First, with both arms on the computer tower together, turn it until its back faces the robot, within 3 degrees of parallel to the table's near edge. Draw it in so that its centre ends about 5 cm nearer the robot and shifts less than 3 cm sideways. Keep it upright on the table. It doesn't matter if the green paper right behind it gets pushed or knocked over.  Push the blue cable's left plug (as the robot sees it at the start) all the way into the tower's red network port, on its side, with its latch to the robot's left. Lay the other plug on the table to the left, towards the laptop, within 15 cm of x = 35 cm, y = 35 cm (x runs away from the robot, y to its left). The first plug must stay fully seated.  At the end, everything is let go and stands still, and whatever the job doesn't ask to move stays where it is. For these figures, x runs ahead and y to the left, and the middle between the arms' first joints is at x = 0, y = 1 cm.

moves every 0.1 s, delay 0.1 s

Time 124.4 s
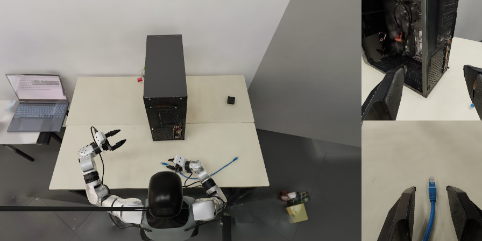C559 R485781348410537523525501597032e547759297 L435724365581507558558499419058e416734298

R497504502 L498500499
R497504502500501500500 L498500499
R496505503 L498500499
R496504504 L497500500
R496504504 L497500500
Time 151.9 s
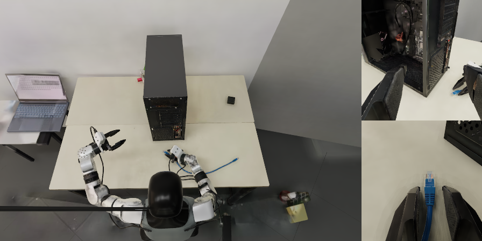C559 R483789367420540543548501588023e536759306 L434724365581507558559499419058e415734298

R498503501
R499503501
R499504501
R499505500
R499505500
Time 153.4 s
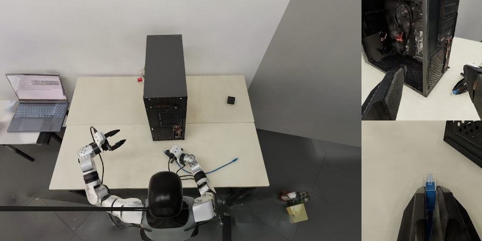C559 R482789368419539544548501588011e536759307 L434724365581507558559499419058e415734298

R501500500500500500494
R501500500500500500495
R500500500500500500504
hold
hold
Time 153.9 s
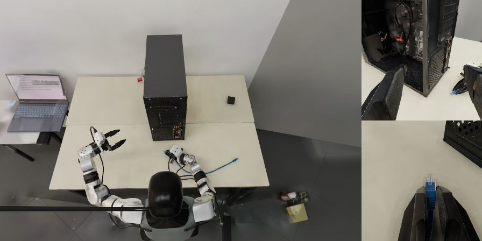C559 R482789368419539544548501588010e536759307 L434724365581507558559499419058e415734298

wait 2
R500498500
R500496501
R500494501
R501493501
R500494501
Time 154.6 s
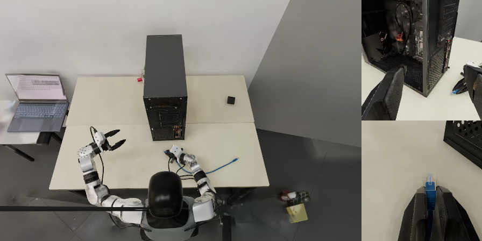C559 R482788368419540543548501588010e536758307 L434724365581507558559499419058e415734298

R500496500
hold
hold
hold
hold
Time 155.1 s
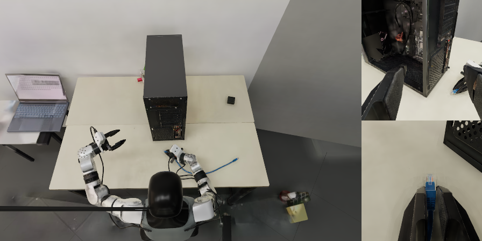C559 R482787368419539543548501588010e536758307 L434724365581507558559499419058e415734298

hold
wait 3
R500498500
R500496500
R500492500501501499500
R501489501502502497500
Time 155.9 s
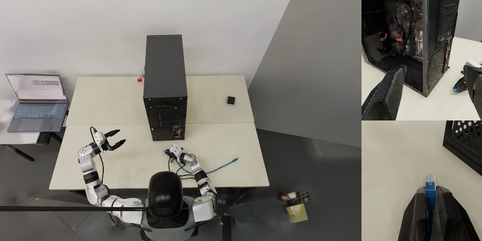C559 R482786368419539544548501588010e537758306 L434724365581507558559499419058e415734298

R502485501505503494500
R502484501507504491500
R502486501510506487500
R503488502511507483500
R505488502513508482500
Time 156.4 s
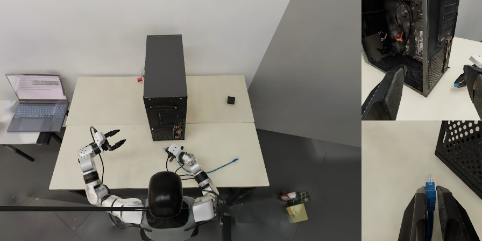C559 R483779368428544554553485583010e539758306 L434724365581507558559499419058e415734298

R506488502513508481500
R506487503514508481500
R506488503513508481500
R507487504514509481500
R507487504514509481500
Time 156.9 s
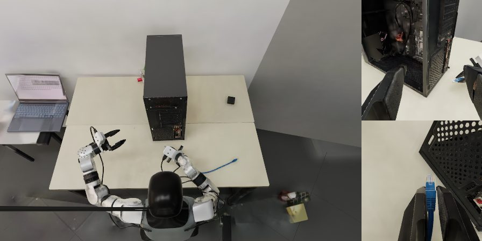C559 R485774369445548568554459574010e539758306 L434724365581507558559499419058e415734298

R505491503510506487500
R503495502506503493500
R502498502503502497500
R502498503502501499500
R502498503
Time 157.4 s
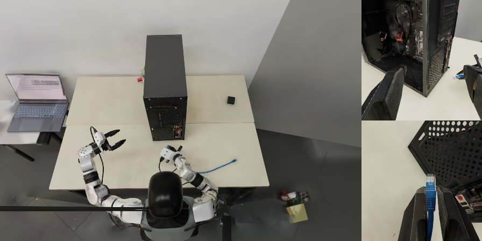C559 R486772369455548575552446566010e538757308 L434724365581507558559499419058e415734298

R501497503
R501498503
R501498502
R501498503
R501498503
R501498503
R502498503
R502498503
R501497502
R502498502
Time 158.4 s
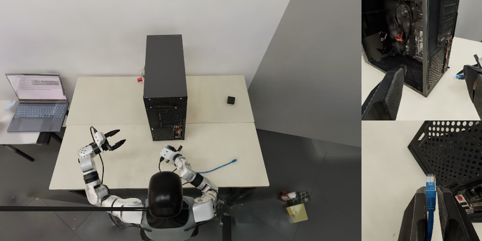C559 R486772369455548575552446566010e538757308 L434724365581507558559499419058e415734298

R502498502
R501498502
R501498502
R501498502
R501498502
R501498502
R501498502
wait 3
